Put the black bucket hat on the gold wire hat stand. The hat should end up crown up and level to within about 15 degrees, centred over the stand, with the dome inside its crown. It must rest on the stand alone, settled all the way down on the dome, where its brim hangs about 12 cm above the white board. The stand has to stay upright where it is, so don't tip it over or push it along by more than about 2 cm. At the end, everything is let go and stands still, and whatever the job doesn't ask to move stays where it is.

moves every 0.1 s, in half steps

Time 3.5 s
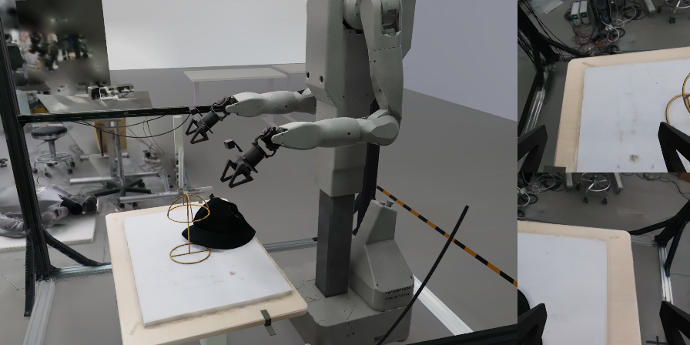C520 R425643751424563482466486593089e569611793 L474643612429561465468516593089e613611672 E500566

B504500504
R496496501 B508500510
R496496499 B512500515
R496496499 B515500517
B516500518
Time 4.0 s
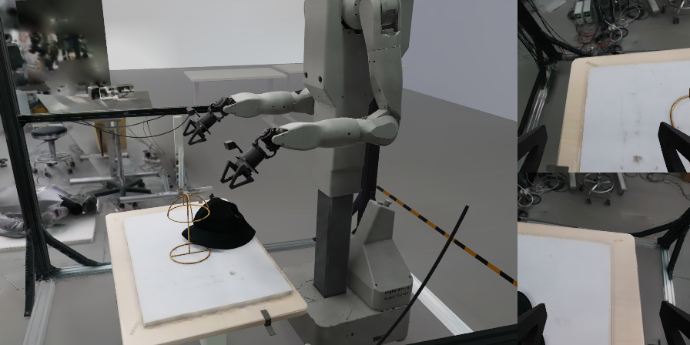C520 R422643746425563480464486592089e566611792 L474643609430561463465516592089e612611672 E500566

B517500518
B517500518
B517500518
B517501518
B516501518
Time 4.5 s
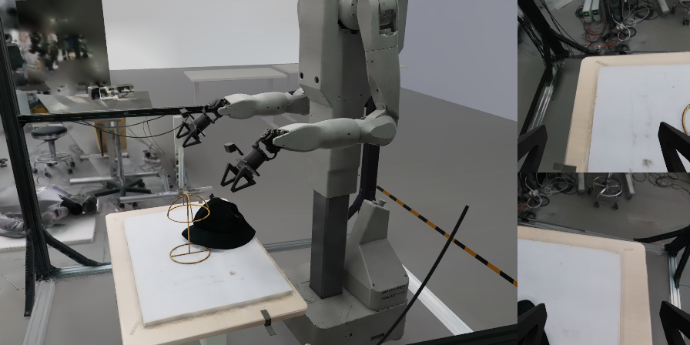C520 R417643736426563477460486590089e558611789 L475643602432561460461516591089e610611672 E500566

B516501518
B516501518
B517501518
B517501518
B517501518
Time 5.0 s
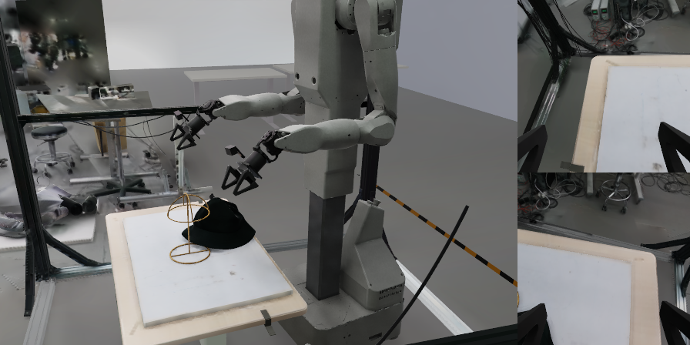C520 R413643727427563473456486589089e552611786 L477643595434561457457516589089e609611671 E500566

B517501518
B516501518
B512501512
B508501507
hold
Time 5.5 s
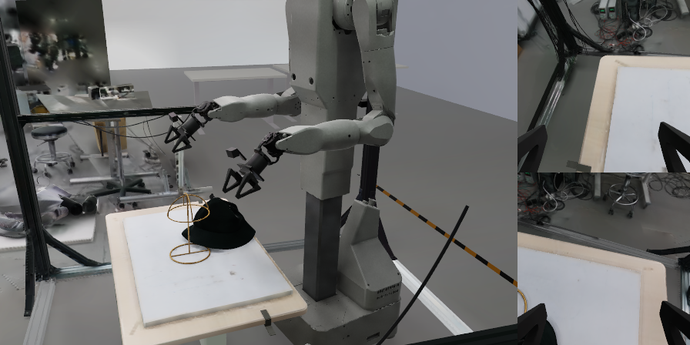C520 R409643718428563470452486587089e545611783 L479643589436561454453516587089e607611670 E500566

hold
hold
hold
R519516495499492497500
R536530488500482496500
R551542483500478496500
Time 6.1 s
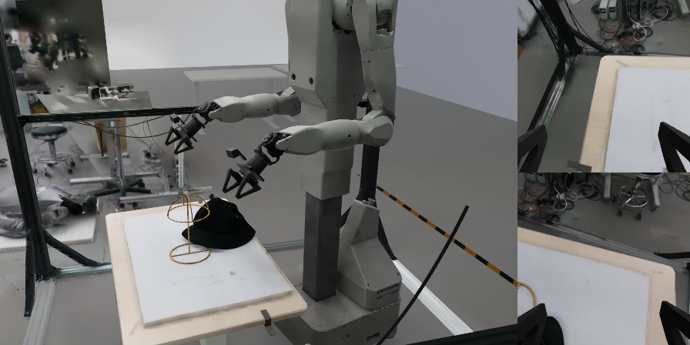C520 R411644714431563464445487583089e545611785 L479643588436561454453516587089e607611670 E500566

R557550488500478496500
R551546490500482496500
R553544486498480495500
R554546485499478493500
R553546486501478494500
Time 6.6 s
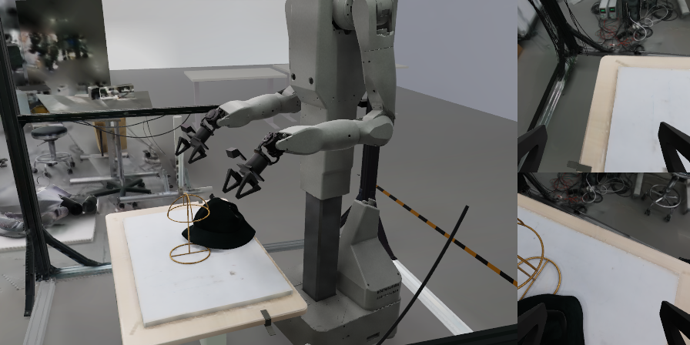C520 R424654709442565452431491571089e547610794 L479643588436561454453516587089e607611670 E500566

R555548487501478494500
R556546485500478496500
R552546488500478496500
R552548488500478496500
R555548487500478496500
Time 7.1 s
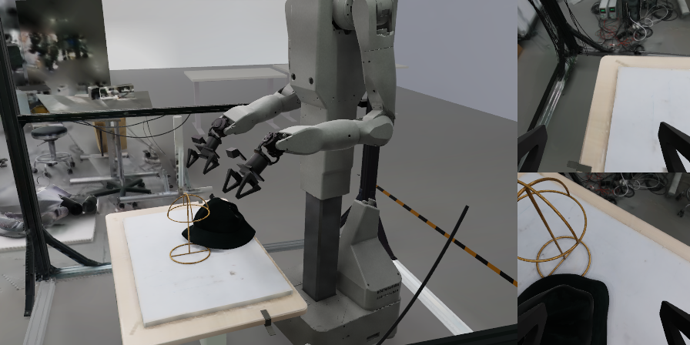C520 R438664704455567441418495557089e547608801 L479643588436561454453516587089e607611670 E500566

R552546488500478496500
R552544488500480496500
R544540490500484496500
R537534491500486496500
R533530491499488497500
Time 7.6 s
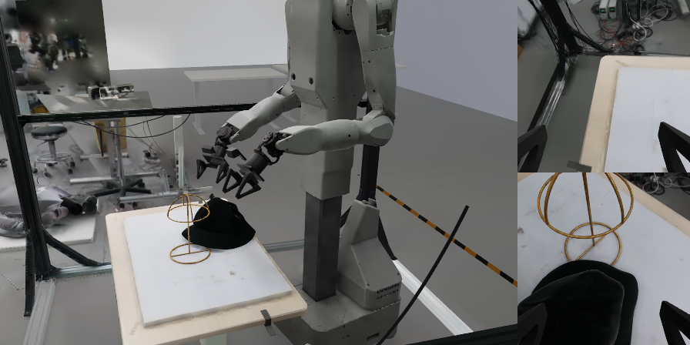C520 R449674700467568435410499544089e547607804 L479643588436561454453516587089e607611670 E500566

R519518495500492500500
R515514497500494500500
R515512497501492498500
R515514497501492498500
R511512497500494500500
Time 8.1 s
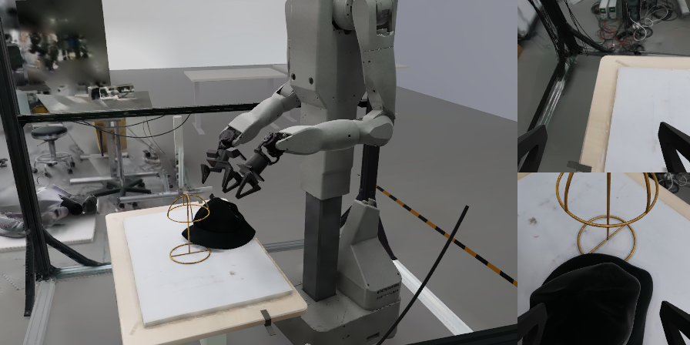C520 R454678699472569433408500539089e546607805 L479643588436561454453516587089e607611670 E500566

R510510499500494500500
R514510496500494500500
R511510497500494500500
R508508498
R503504499
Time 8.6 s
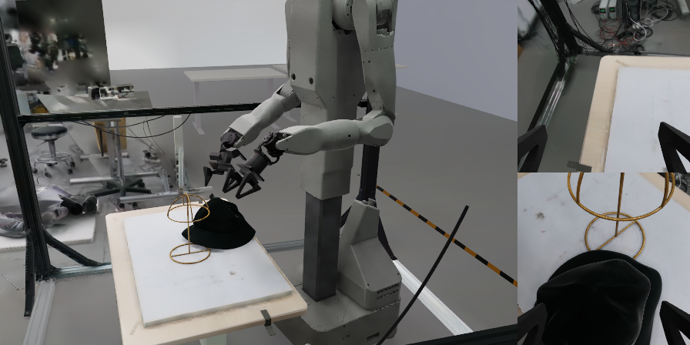C520 R457680698475570433406501535089e546607805 L479643588436561454453516587089e607611670 E500566

hold
hold
hold
R495518484500498500494
R494534469500498500494
R494526474
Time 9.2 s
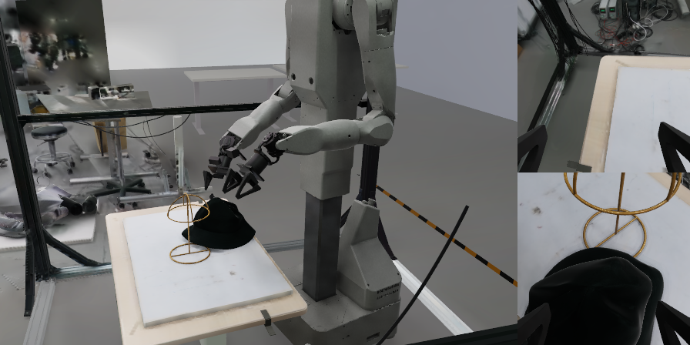C520 R456685697476570433406500534083e544608803 L479643588436561454453516587089e607611670 E500566

R495516472498502499493
R497520473498500499493
R494522474
R493518476
R494512483
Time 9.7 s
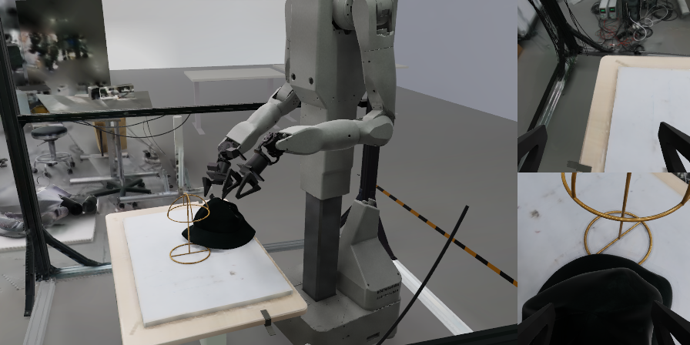C520 R455689692476570432406501534076e542609797 L479643588436561454453516587089e607611670 E500566

R495510484499500502493
R497510485499500502493
R499510486
R497510485
R498508487
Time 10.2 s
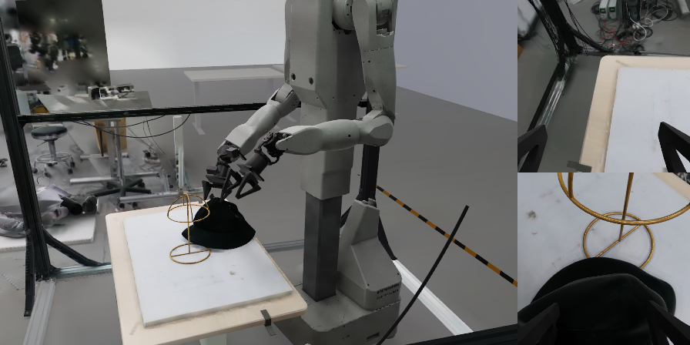C520 R454692689476570432406500534069e540610794 L479643588436561454453516587089e607611670 E500566

R498504492500500500460
R500500496500500500460
R499500497500500500460
R501500498500500500466
R501500498500500500482
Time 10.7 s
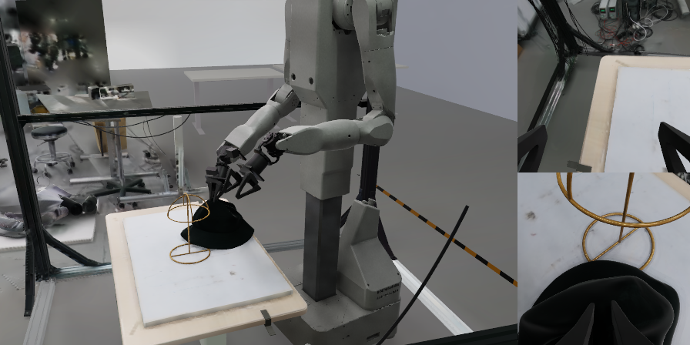C520 R454692688476570432406500534012e540610793 L479643588436561454453516587089e607611670 E500566

R501500498500500500488
R501500498500500500491
R501500498500500500491
R501500498500500500491
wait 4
R507478508500498500491
R513458518500496500491
R520428530500492500491
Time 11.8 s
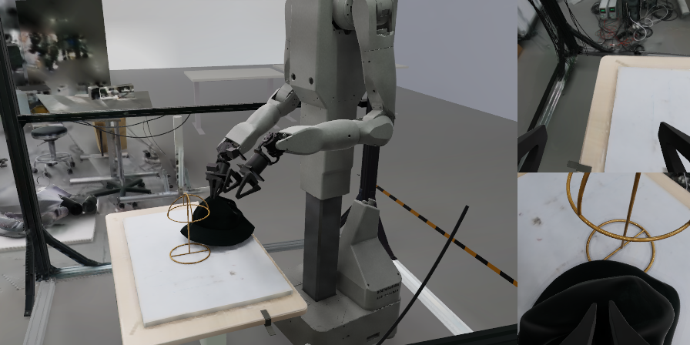C520 R455686687477569431405500532010e541609796 L479643588436561454453516587089e607611670 E500566

R525416546500490500491
R527408554500490500491
R528402552500490500491
R526396540500490500492
R521392532500488500492
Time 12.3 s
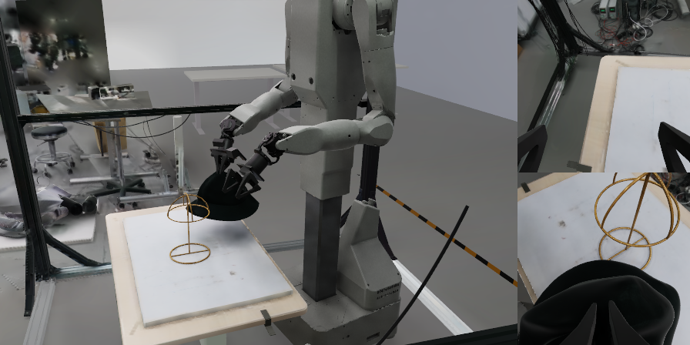C520 R462663697483569430403500523010e543604813 L479643588436561454453516587089e607611670 E500566

R514388524500488500492
R509386521500488500492
R502384513500488500491
R499384506499488502491
R493386501499490502491
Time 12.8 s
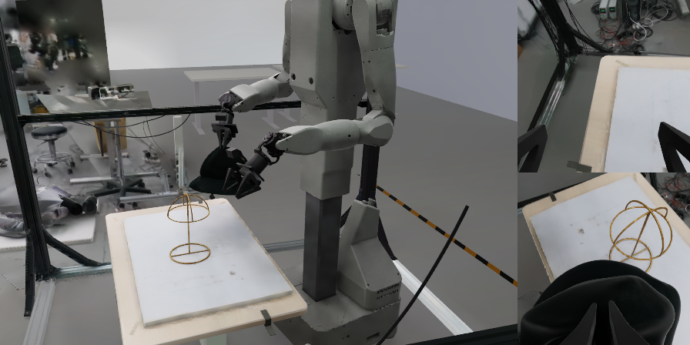C520 R465640701491570429401502514010e538599824 L479643588436561454453516587089e607611670 E500566

R489388499499490502491
R490408497499492502491
R490426497499492502491
R496462500
R497484501
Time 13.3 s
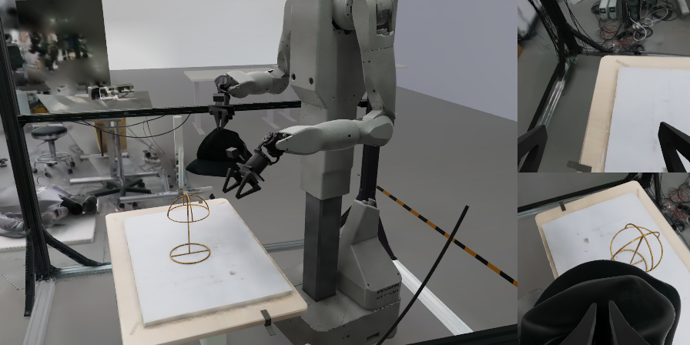C520 R463620700495570428400501508010e529596826 L479643588436561454453516587089e607611670 E500566

hold
hold
hold
R488498480
R475498459
R462494437
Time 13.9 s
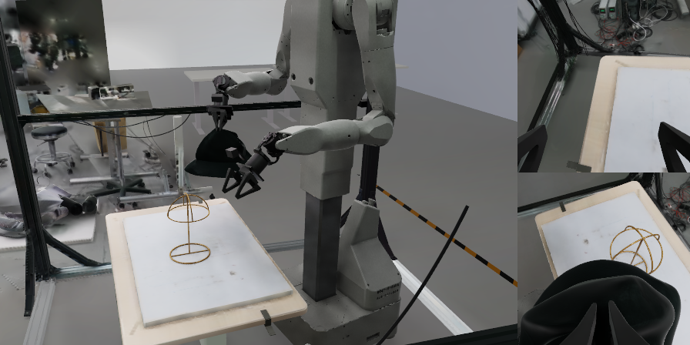C520 R462621697496570429400501507010e527596824 L479643589436561454453516587089e607611670 E500566

R454492431
R455492432
R458492431
R455492432
R455492429
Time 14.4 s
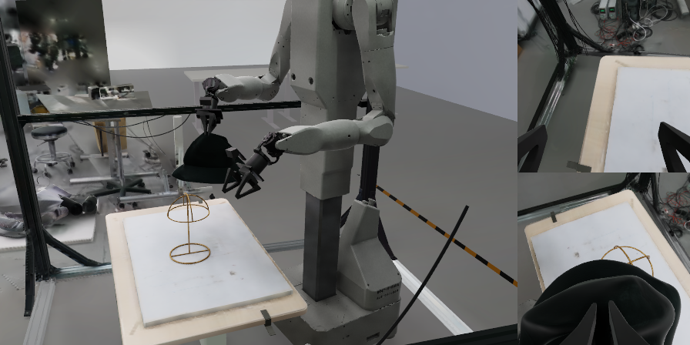C520 R451621680495570429400501508010e515600808 L478643589436561454453516587089e607611670 E500566

R470492451
R470492451
R467496445
R463500431
R471492450
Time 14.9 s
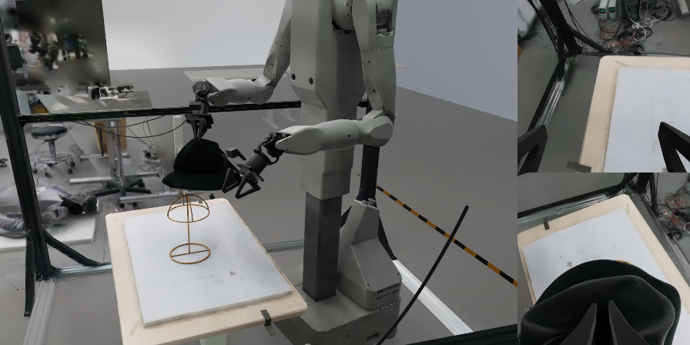C520 R443622668495570429400501508010e508601795 L478643589436561454453516587089e607611670 E500566

R471490450
R467502443
R460514432
R471498450
R479510456
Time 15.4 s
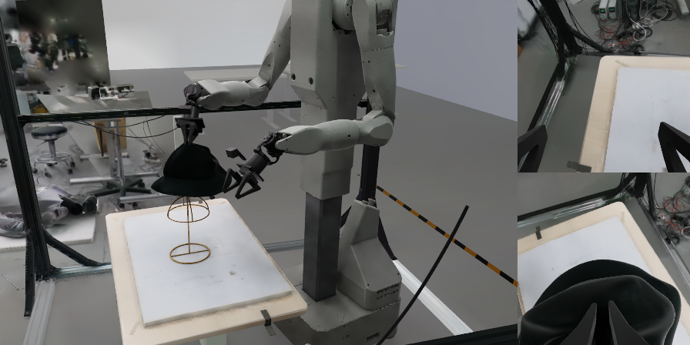C520 R436623656495570429400501508010e503601782 L479643589436561454453516587089e607611670 E500566

R478532453
R473554450
R478562461
R490564469
R494570478
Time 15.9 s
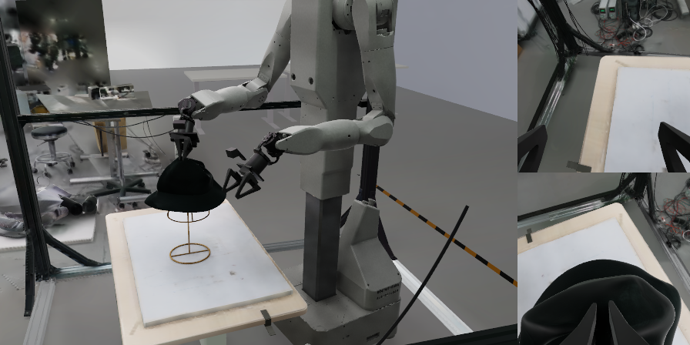C520 R432636648495570428400501508010e502601773 L479643589436561454453516587089e607611670 E500566

R498544487
R498548495
R501554494
R500566496
R503552499
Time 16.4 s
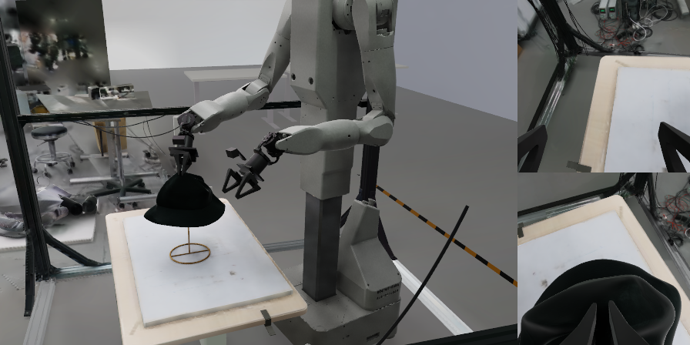C520 R430650648495570429400501508010e503602770 L479643589436561454453516587089e607611670 E500566

R504542497
R502538497
R504536493
R506532494
R502524497
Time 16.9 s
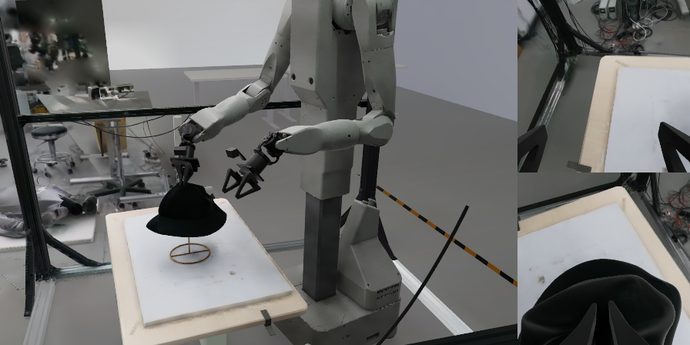C520 R431659648495570428400501508010e505602768 L479643589436561454453516587089e607611670 E500566

R499518497
R499514497
R499516497
R498518499
R500522500
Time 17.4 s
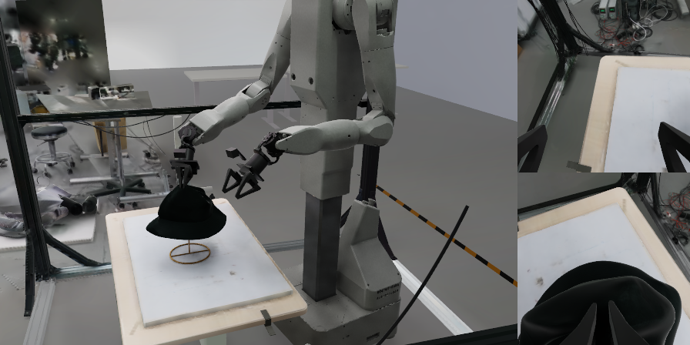C520 R431661647496569428400501507010e505602766 L479643589436561454453516587089e607611670 E500566

R501522503
R501518503
R498512503
R496510503
R496510503
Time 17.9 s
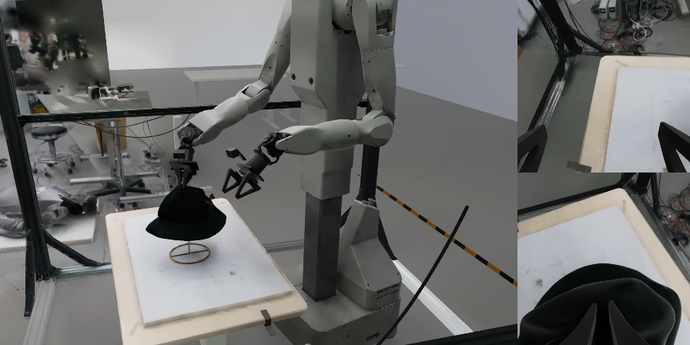C520 R431661646496569427400502507010e504602766 L479643589436561454453516587089e607611670 E500566

R498508503
R496506503
R498504503
R499504502
R499504502
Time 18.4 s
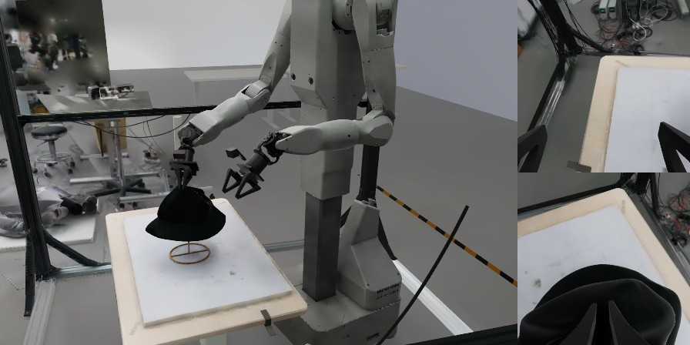C520 R430661646495569427400500507010e504602765 L479643589436561454453516587089e607611670 E500566

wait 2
R501502503500500500531
R502502501500500500531
R505500498499498497525
R508492493496496495506
R503490495
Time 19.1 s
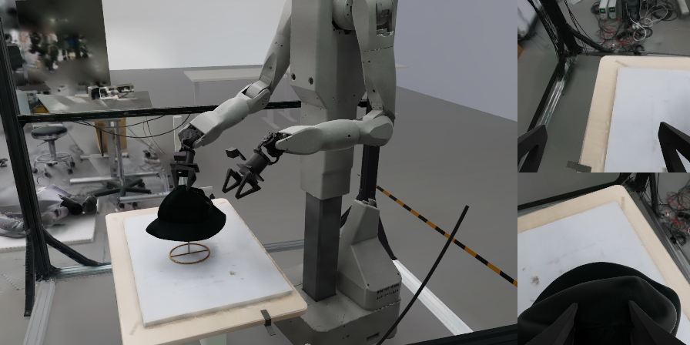C520 R431663646495569428400500507039e505602765 L479643589436561454453516587089e607611670 E500566

R499492497
R499494497
R500482509500500500528
R502466522500500500528
R500446537500500500525
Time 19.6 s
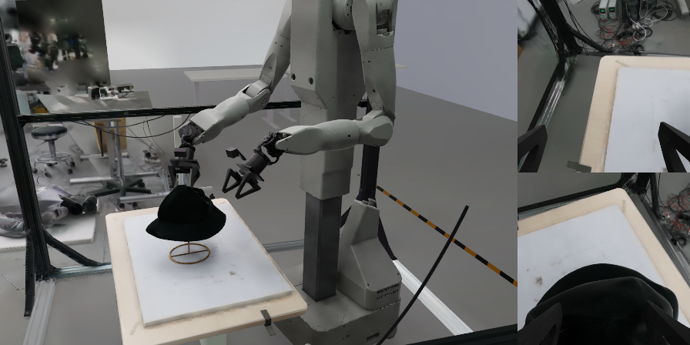C520 R431658648495569428400500507067e505602768 L479643589436561454453516587089e607611670 E500566

R500438550500502500510
R501436556500500500513
R504436555500500500509
R503448545500500500513
R503458536500500500509
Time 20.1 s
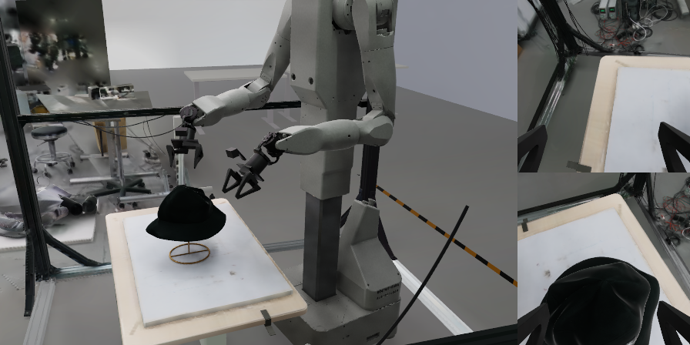C520 R431643659495568427400500507087e505602781 L479643589436561454453516587089e607611670 E500566

R504480518501500498505
R504496509
hold
hold
hold
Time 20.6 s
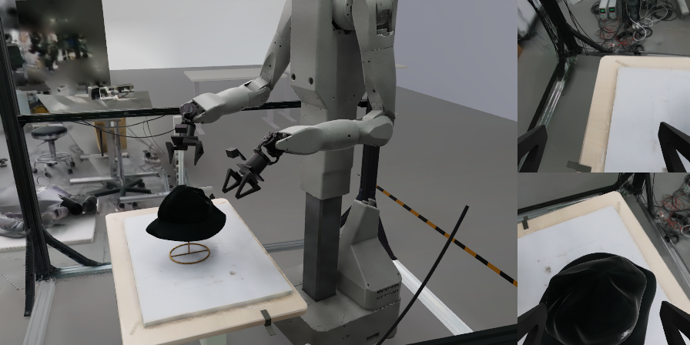C520 R431642661495569428400500508089e504602784 L479643589436561454453516587089e607611670 E500566

hold
hold
hold
hold
hold
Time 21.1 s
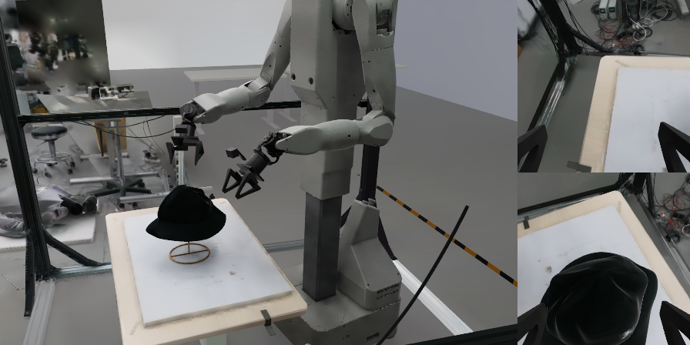C520 R431642662495569428400500508089e505602784 L479643589436561454453516587089e607611670 E500566

hold
hold
hold
hold
hold
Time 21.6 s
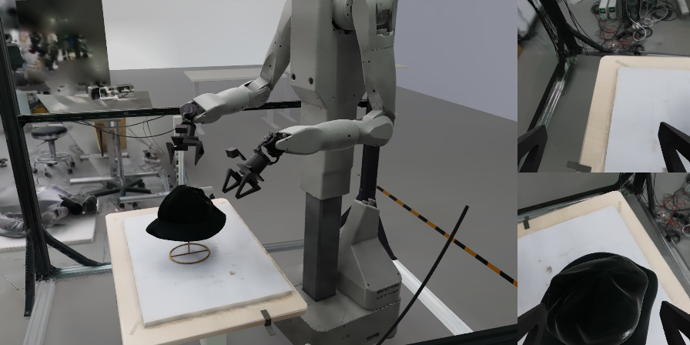C520 R431642661495569428400501508089e505602784 L479643589436561454453516587089e607611670 E500566

done
